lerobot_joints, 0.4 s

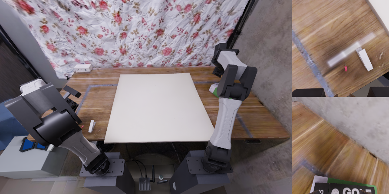R joints -16 132 125 -47 42 20, 485 -499 141, 22 -77 -60, -81 -48 32, 74. L joints 47 89 69 -65 17 78, 200 446 101, 27 -14 -95, -53 -85 -3, 21. Camera -149 37 634, 69 0 -72, -2 -100 -2
{"right_j1.pos": -16.4, "right_j2.pos": 132.5, "right_j3.pos": 125.0, "right_j4.pos": -47.4, "right_j5.pos": 42.3, "right_j6.pos": 20.0, "right_grip.pos": 100, "left_j1.pos": 46.6, "left_j2.pos": 89.0, "left_j3.pos": 69.4, "left_j4.pos": -65.1, "left_j5.pos": 17.4, "left_j6.pos": 77.8, "left_grip.pos": 28}

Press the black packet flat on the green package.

{"right_j1.pos": -16.0, "right_j2.pos": 133.9, "right_j3.pos": 126.2, "right_j4.pos": -48.9, "right_j5.pos": 42.8, "right_j6.pos": 20.8, "right_grip.pos": 100, "left_j1.pos": 46.6, "left_j2.pos": 89.0, "left_j3.pos": 69.4, "left_j4.pos": -65.1, "left_j5.pos": 17.5, "left_j6.pos": 77.8, "left_grip.pos": 29}
